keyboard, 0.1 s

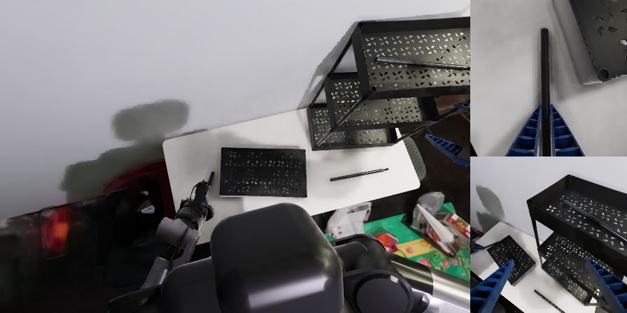R 468 610 229, -57 58 59, 72 -1 70, 101. L -125 1143 102, 15 87 47, 95 0 -30, 12. Camera 1160, 0 97 24, 100 0 0

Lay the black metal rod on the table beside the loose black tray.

L> r5 x12
